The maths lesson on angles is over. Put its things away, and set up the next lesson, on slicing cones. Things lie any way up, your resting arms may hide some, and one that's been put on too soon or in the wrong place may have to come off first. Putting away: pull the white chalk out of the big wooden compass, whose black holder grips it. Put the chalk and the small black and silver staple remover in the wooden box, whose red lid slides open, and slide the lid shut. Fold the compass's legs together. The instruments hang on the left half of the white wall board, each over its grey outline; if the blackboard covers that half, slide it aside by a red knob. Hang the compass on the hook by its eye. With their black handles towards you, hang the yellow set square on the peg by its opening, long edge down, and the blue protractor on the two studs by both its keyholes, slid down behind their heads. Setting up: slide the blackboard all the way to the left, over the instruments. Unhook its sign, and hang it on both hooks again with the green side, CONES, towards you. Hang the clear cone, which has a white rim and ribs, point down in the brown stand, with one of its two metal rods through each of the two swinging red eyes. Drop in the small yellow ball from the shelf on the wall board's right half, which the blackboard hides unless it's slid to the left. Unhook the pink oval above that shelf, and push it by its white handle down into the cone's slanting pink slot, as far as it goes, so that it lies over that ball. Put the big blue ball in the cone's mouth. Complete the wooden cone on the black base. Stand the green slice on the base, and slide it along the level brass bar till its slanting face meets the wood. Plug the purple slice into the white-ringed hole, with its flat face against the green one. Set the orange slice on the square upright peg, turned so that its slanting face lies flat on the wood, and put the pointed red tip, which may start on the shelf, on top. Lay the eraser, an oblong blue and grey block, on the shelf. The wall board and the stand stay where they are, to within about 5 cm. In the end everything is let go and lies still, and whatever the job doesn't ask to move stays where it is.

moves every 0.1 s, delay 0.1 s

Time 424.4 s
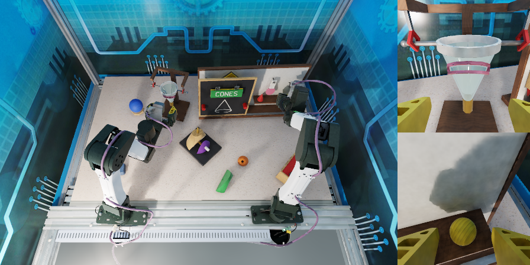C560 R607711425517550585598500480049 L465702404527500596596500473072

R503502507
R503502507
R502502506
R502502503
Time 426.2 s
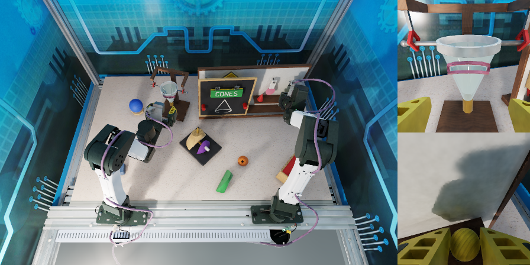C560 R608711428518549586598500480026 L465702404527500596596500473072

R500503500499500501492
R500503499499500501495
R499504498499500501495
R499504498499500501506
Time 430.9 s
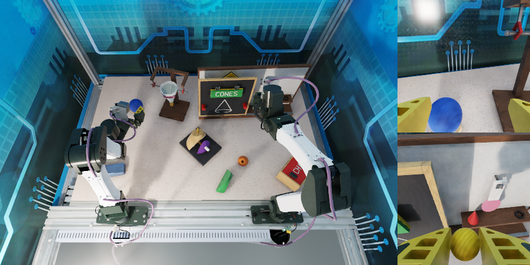C560 R568680403508543590600496493025 L428703405525502597597500475072

R439473486505500500500 L498494504503502500500
R438473490506500500500 L498494504503502500500
R438479491505500500500 L498494504503502500500
R438483491504500500500 L498494504503502500500
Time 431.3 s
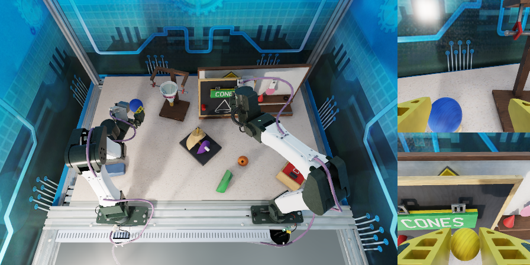C560 R540673398500538593600496502025 L428703405525502597597500475072

R437482491504499500500 L498494504503502500500
R437481494504499501500 L500496503
R438482496504498501500
R447488499503499501500 L501504501
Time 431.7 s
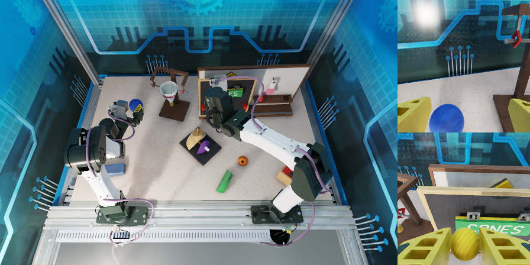C560 R516668397493534594600496509025 L428701406526499597597501474072

R455492500502499500500 L500504501
R469495501502500500500 L500504501
R478495500 L500505501
R474497503502500500500 L500505501
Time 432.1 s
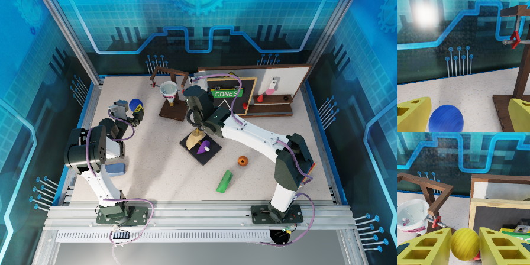C560 R500667398489531594599497513025 L428700405526498596596501474072

R464496507502499500500 L500505501
R448502515502497500500 L500505501
R438507521502495500500 L500505501
R441510525502496500500 L500505501
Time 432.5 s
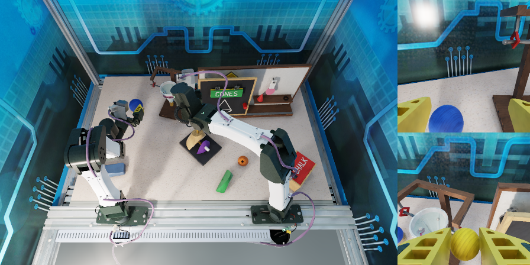C560 R487667403486529595599499515025 L428700405526498596596501474072

R447510526503496501500 L500503501
R464513522502497499500
R477517518
R488517512500498497500
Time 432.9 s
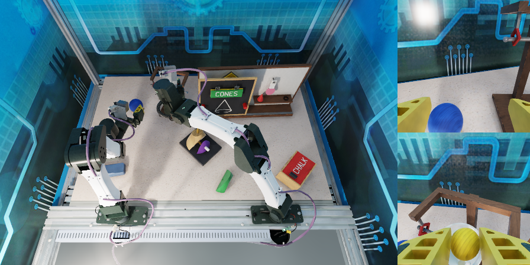C560 R471672413484526595599501516025 L428701406526499596596501474072

R493514510
R496505506
R497498504
R498493502
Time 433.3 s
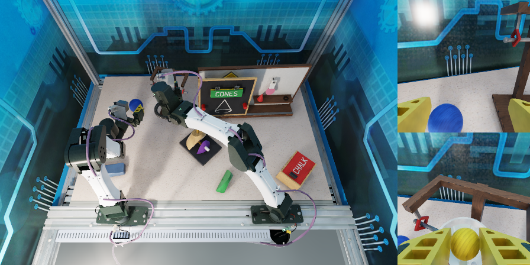C560 R469678415484528595599498517025 L428701406527499596596501473072

R497493501
R496493501
R496494501
R497494501
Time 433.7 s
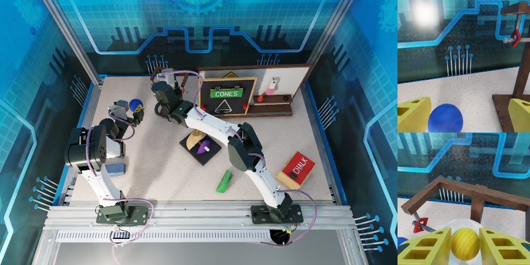C560 R469678415484527595599498517025 L428701406527499596596501473072

R497495501
R497495500
R497495501
R497495501
R497495500
R497495501
R497495501
R497495500
R497495501
R497495501
R497495501
R497495500
R497495501
R497495501
R498495501
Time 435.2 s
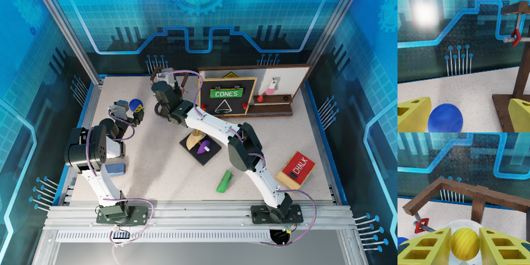C560 R469678415484527595598498517025 L428701406527499596596501473072

R498496500
R498497500
R498497500
R498497500
R498497500
R498497500
R498497500
R498497501
R498497500
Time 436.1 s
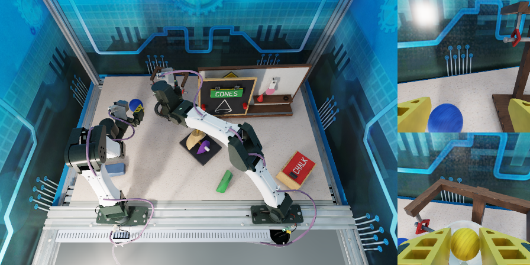C560 R469677415483526595598498518025 L428701406527499596596501473072

R499498500
R499498500
R499498500
hold
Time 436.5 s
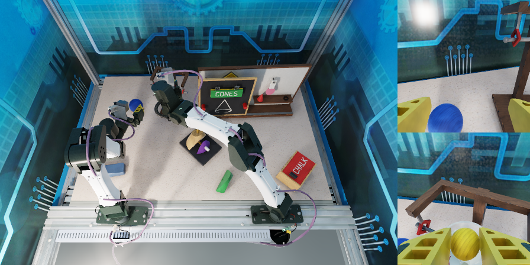C560 R468677415483526595598499518025 L428701406527499596596500473072

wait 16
R499503504
R498506508
R498510510
R500515510
R500517508
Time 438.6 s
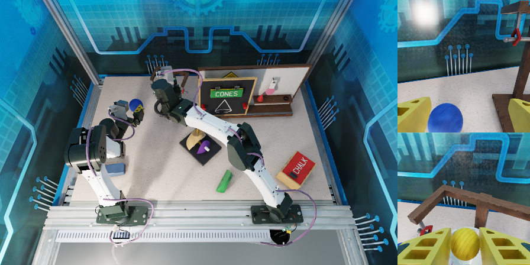C560 R468676417482525595598500518025 L428701406527499596596500473072

R500514507
R499513505
R499512505
R500511504
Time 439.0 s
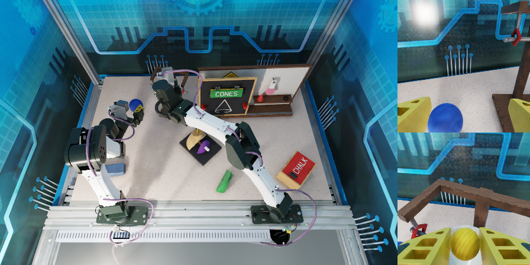C560 R468680419482525595598499518025 L428701406527499596596500473072

R500510503
R500510502
R500510501
R500510501
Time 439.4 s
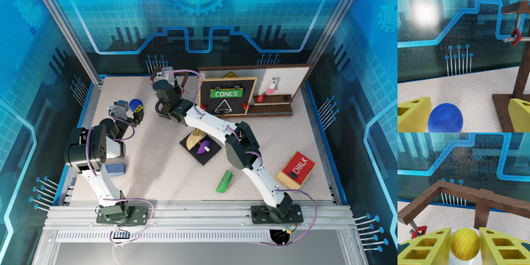C560 R467680419482525595598500518025 L428701406527499596596500473072

R500511501
R500511501
R500511501
R500511501
R500511501
R500511501
R500510501
R501508501
R501505500
